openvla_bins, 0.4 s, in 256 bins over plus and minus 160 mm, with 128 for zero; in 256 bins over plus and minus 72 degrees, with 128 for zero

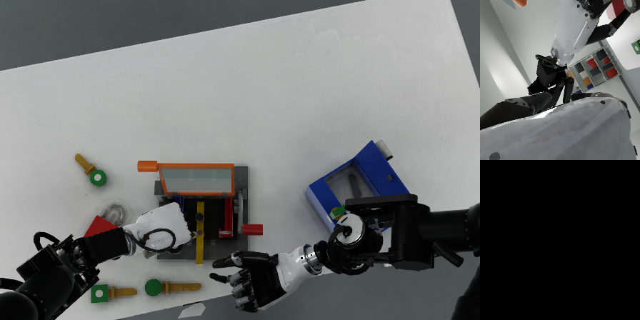R -47 194 1060, -98 -20 1, -14 70 70, 23, tips -19 118 200, -20 167 220, -32 110 174, -53 115 167, -72 125 156. L -133 173 1222, 11 47 87, 90 -42 11, 33, tips 30 110 190, 33 179 200, 39 126 148, 60 131 142, 81 134 135. Camera 1276, 0 -25 -97

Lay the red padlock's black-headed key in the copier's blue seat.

128 128 128 128 128 128 81 128 128 128 128 128 128 128 128 128 128 128 128 128 128 128 128 127 128 128 128 128 116 128 128 128 128 128 128 128 128 128 128 128 128 128 128 128
